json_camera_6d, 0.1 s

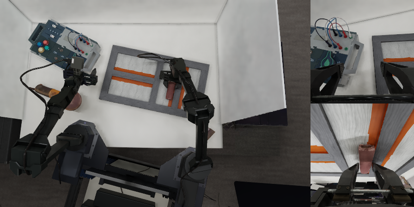R 89 -91 1193, -8 49 87, 98 21 -3, 38. L -333 -169 1042, 10 -59 80, 97 23 4, 67. Camera 1202, 0 -16 -99
{"right": {"position": [0.089, -0.091, 1.193], "rotation": [0.192, -0.846, 0.498, 0.978, 0.206, -0.028], "gripper": 0.038}, "left": {"position": [-0.333, -0.169, 1.042], "rotation": [0.210, -0.777, -0.593, 0.972, 0.231, 0.042], "gripper": 0.067}}

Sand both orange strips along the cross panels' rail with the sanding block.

{"right": {"position": [0.098, -0.118, 1.197], "rotation": [0.196, -0.852, 0.485, 0.977, 0.210, -0.026], "gripper": 0.000}, "left": {"position": [-0.333, -0.169, 1.042], "rotation": [0.209, -0.777, -0.594, 0.972, 0.230, 0.042], "gripper": 0.067}}
